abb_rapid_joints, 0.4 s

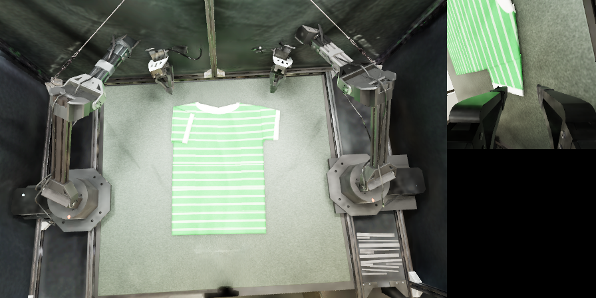R joints -68 43 -21 31 100 -46, 347 -204 58, -64 30 -71, 65 -27 -71, 35. L joints 62 48 -35 -35 104 57, 359 151 70, -62 -33 -71, 75 0 -66, 36. Camera -66 -8 996, 21 -1 -98, -5 -100 0
T_ROB_R: MoveAbsJ [-67.7,43.1,-20.8,30.8,99.5,-45.5], vmax, fine, tool0;
T_ROB_R: g_MoveTo 35.0;
T_ROB_L: MoveAbsJ [62.4,48.1,-35.0,-35.3,103.6,57.4], vmax, fine, tool0;
T_ROB_L: g_MoveTo 36.0;

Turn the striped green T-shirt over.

T_ROB_R: MoveAbsJ [-63.4,25.6,1.5,18.5,80.3,-16.6], vmax, fine, tool0;
T_ROB_R: g_MoveTo 35.5;
T_ROB_L: MoveAbsJ [59.7,32.0,-11.9,-24.1,83.5,63.6], vmax, fine, tool0;
T_ROB_L: g_MoveTo 36.5;
